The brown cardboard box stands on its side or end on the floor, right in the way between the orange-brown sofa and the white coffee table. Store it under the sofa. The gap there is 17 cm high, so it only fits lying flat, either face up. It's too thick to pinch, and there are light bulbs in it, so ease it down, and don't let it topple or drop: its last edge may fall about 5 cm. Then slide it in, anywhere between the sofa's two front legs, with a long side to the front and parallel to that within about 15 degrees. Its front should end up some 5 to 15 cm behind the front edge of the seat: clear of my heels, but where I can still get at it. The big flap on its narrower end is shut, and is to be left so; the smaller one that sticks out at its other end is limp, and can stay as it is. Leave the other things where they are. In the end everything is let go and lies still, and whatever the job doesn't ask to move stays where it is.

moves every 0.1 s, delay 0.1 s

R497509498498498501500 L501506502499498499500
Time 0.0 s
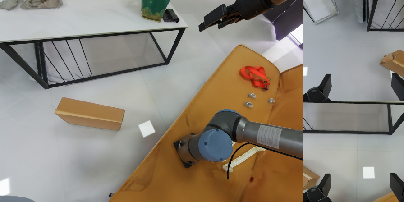C561 R565556353480586546590499543087 L361556256478587545591501542088

R493517496496495502500 L502511504497497499500
R487534492492491505494 L504523509495493498494
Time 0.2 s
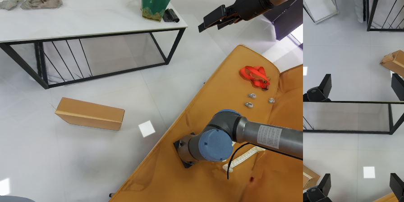C561 R564559352478587544589501545087 L361558257478587544590501544088

R483543490490489506494 L506530511493491497494
R479558486487486508489 L508542516491488496488
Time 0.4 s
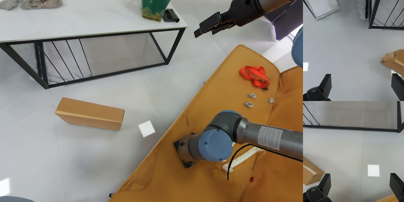C561 R561567350471589536586507550081 L362563259477589539587501549082

R476563484486484508494 L508546518490488496494
R475569482485483509489 L508552522489487495489
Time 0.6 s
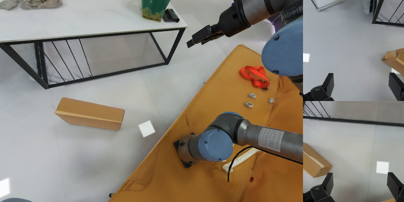C561 R556578348464590525580516558076 L364571262476592531583503555076

R475568482485484509494 L508553523490486495494
R476569481486484509488 L509556525489486495488
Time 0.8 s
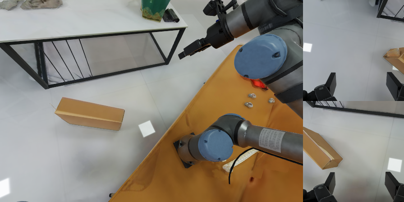C561 R553587345458589516574524562073 L365578265477594525580503560073

R477569481486484509493 L509557525489486496493
R477569480486484509487 L508559527489486496487
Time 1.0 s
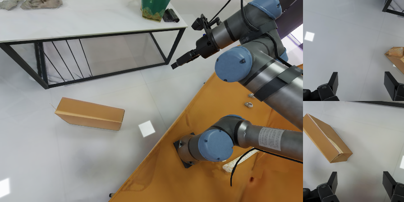C561 R547603341451587500564536568064 L367591270478597514573506568064

R477569480486485508493 L508560528489486496493
R477569479486485508487 L508562530489486495487
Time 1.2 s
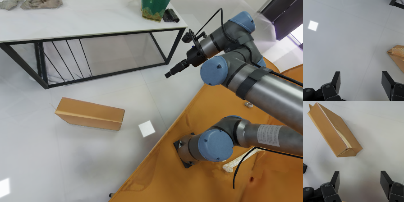C561 R543615337447584487555546570057 L368602275480598506567509574058

R478569479487486508493 L508562531489486495493
R479568478487486508486 L507563533490485495486
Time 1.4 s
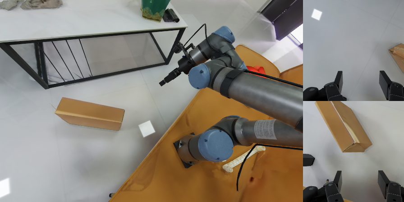C561 R540625334445581478548552571054 L369610279482598499562512578054

R480568478487487508493 L507564534490486496492
R480567478488487507486 L507565535489486496486
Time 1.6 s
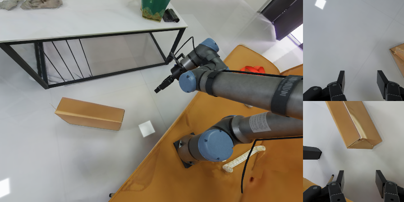C561 R535640329443574464537562569043 L371625287486599489553516583044

R480566478488488507492 L508565535489486496492
R480565478489488507490 L508566536489486495490
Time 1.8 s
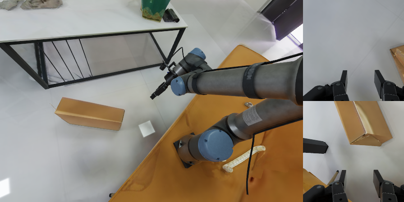C561 R533650326443570457531567568040 L372634292489598483548520586040

R481564478489489507500 L508566536490486495500
R481562479491490507500 L507566536489486495500
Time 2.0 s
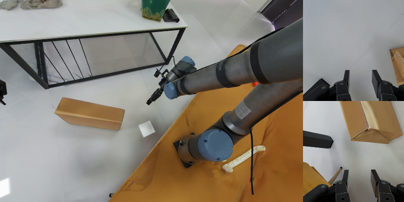C561 R528664321444562446521574564033 L374649300495596474539526588033

R482561479491491506500 L508565535489486496500
R482560480492491506500 L508566535489486496500
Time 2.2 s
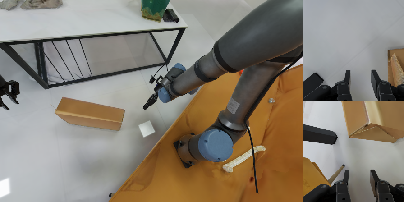C561 R526673318444558441516577561033 L375657305499595469533530589033

R482559481493492505500 L509566535489486495500
R482558482494493505500 L510566534488485495500
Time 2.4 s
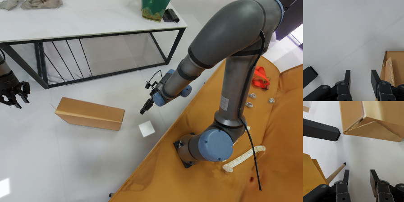C561 R523684315446553435510581558033 L376669311504593463526535590033

R482557482494495504500 L511566534488484495500
R483551485496497504500 L511559528488485495500
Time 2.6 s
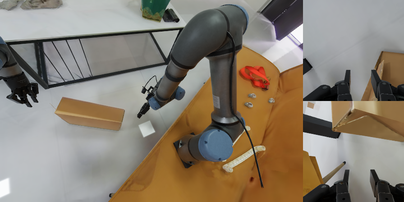C561 R519697311447548430504584554033 L379684319513588455517543589033

R483545487498498503500 L511553524489485495500
R486534493 L511539514492490496500
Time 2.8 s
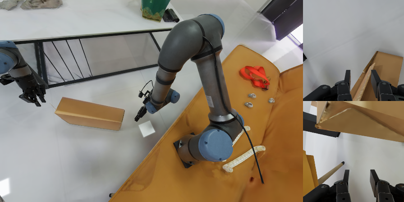C561 R516703309447546429502585553033 L380692322519585451512547587033

R487526496 L510530509495494498500
R493513499 L506515502
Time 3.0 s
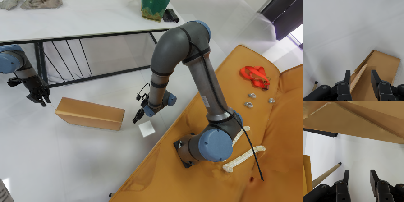C561 R513710307447545428501585553033 L383700325524582448507552585033

R497505499 L503507502
hold
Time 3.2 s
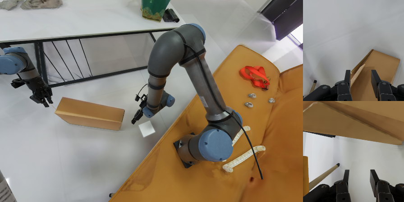C561 R512712307447545428501585553033 L383701325525582448507552585033

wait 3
R493504501 L508505502
R487508501 L515510503
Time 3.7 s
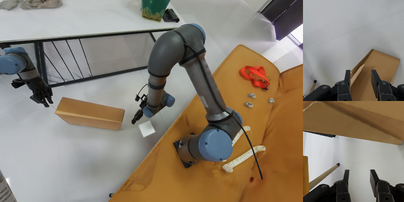C561 R512712307447545428501585553033 L383702325525582448507552585033

R476513502 L525516503
R472515502 L530519502
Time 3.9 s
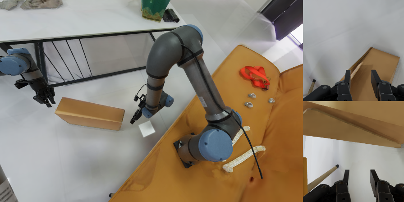C561 R509714308447545428501585553033 L388704326525582448507552585033

R471512502 L531517498
R476509502 L526513495
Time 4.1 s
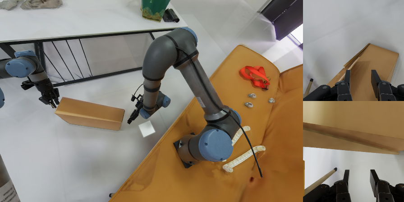C561 R503716308447545428501585553033 L394708326525582448507552585033

R482504501 L519508493
R485504501 L514505493
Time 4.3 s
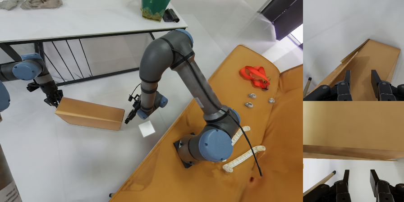C561 R499717309447545428501585553033 L398710325525581448507553585033

R489502500 L511502494
R490502500 L509500495
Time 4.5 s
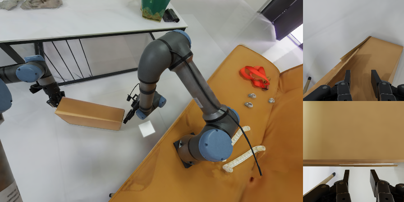C561 R497717309447545428501585553033 L400711323525581447507553585033

R492500501 L508500496
R493499501 L508499497
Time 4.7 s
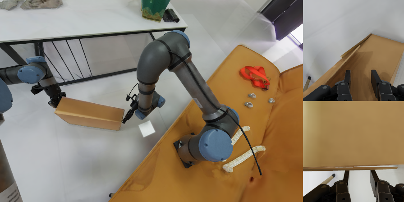C561 R496717309447545428501585553033 L401711323525581447507553585033

R495495501 L506495498
R496491501 L505491499
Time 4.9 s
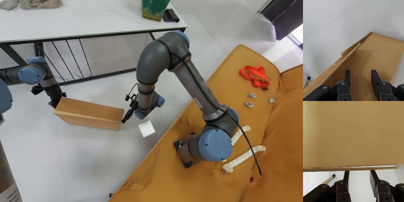C561 R495717309448545428502585553033 L401711322524582448506552585033

R497485501 L504486499
R497483501 L505484499
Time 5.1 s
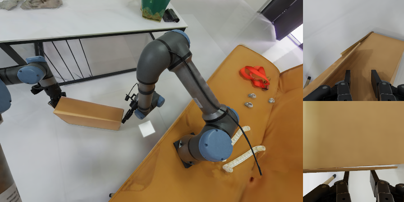C561 R495716309448545428502585552033 L401709322524582448506552585033

R497484501 L505486499
R496488501 L505489499
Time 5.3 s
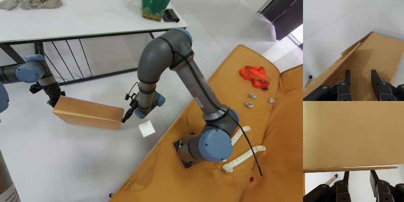C561 R495713309448545428502585553033 L401706322524582448506552585033

R497493501 L505494499
R497496501 L505496499
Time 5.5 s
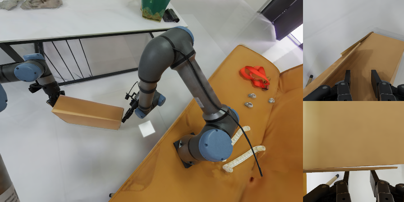C561 R495712309448545428502585553033 L401705322524582448506552585033

R497497501 L505498499
R497497502 L505499499
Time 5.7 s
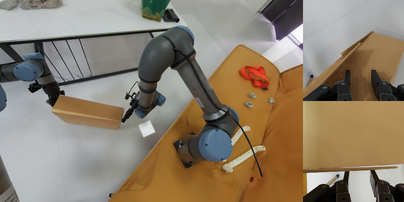C561 R495711309448545428502585552033 L401705322524582448506552585033

R497497502 L505499499
R497498502 L505499499
R496498501 L504499499
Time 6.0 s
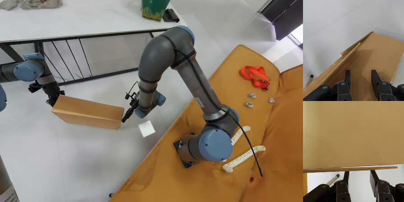C561 R495711309448545428502585552033 L401705322524582448506552585033

R496498502 L504499500
R496498502 L504499500
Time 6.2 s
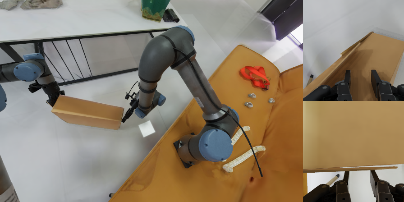C561 R495711309448546428502585552033 L401705322524582448506552585033

R497498501 L505499499
R497498501 L505499499
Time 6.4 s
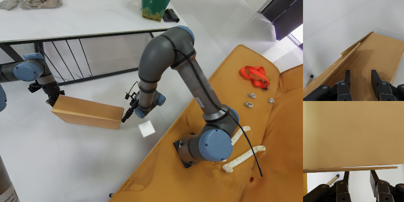C561 R495711309448546428502585553033 L401705322524582448506552585033

R497498501 L505499499
R497498501 L505499500
R497498501 L505499500
R500497506502499501500 L507498500502498499500
R503497510505498501500 L510497500504497499500
R508496517508496501500 L514496500508495498500
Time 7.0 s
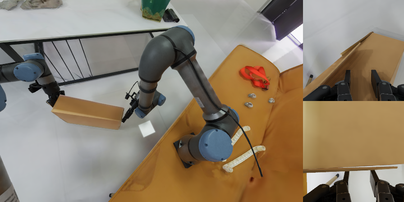C561 R496711310449547428501584554033 L402704322525583450505550586033

R511495521510495500500 L516495500509494497500
R515494528513493500500 L520495500513492496500
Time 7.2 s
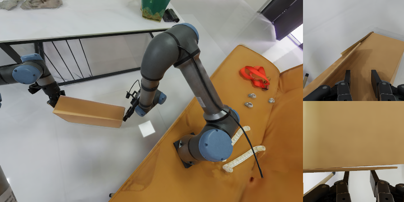C561 R498711312450550429500582558033 L403704322526585454503547588033

R517494532516491500500 L523494500515491496500
R518496536518490501500 L526495499518489496500
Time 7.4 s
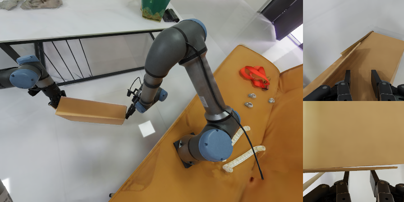C561 R502710317454556431498577564033 L406704322530588463500539592033

R518497538519489501500 L527496498519489496500
R516499538519489502500 L526499497519489497500
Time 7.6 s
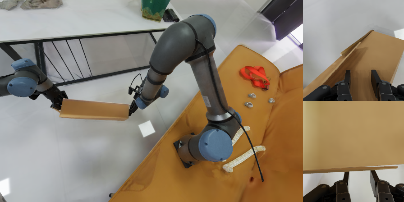C561 R507710325460566436493567574033 L412703322535591479492526596033

R515499538520489502500 L526500497519489498500
R513501536519489503500 L526502496519489498500
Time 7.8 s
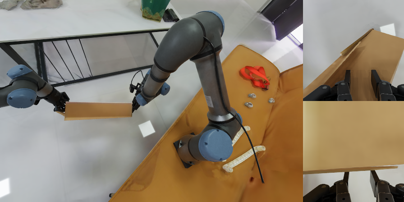C561 R510710330463571440488560579033 L415703322537592489488517598033

R512501536519489504500 L526502495519489499500
R509503533518489504500 L525504495518490499500
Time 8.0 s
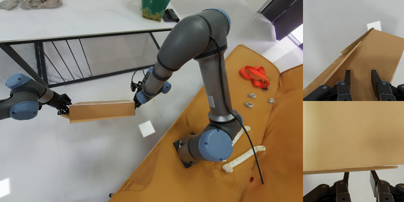C561 R513711338467579448480548586033 L420704320538592506479502598033

R507503532518490504500 L523504496518490500500
R505505528516490504500 L523507494517491500500
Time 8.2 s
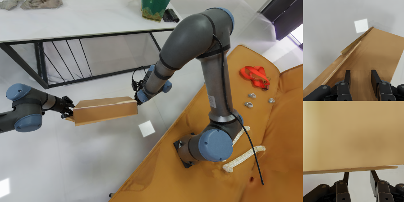C561 R515712344468584456474537589033 L423705320536591519473491596033

R504506526515490505500 L522508493516492501500
R502507524514490505500 L521510493515493501500
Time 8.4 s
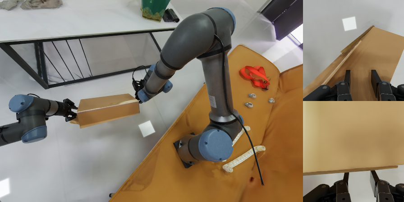C561 R517713349469587462467528590033 L426706319534589530467481593033

R502508523514491506500 L521510493515493501500
R501509522514491506500 L522511493515492502500
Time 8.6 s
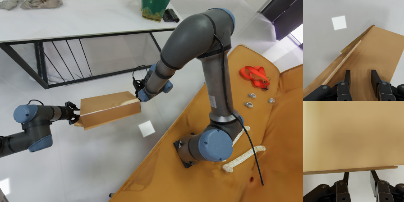C561 R518715353468589468461518590033 L429708317531586540464472589033

R500510521514490506500 L521511492515492502500
R498511520514490506500 L521512492515492504500
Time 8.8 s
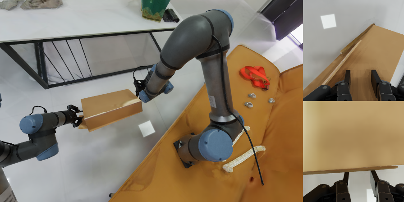C561 R518716357467590473457511590033 L432710316528583548460465585033

R497512520514490507500 L521513492515493504500
R496514521514489508500 L522516491516492505500
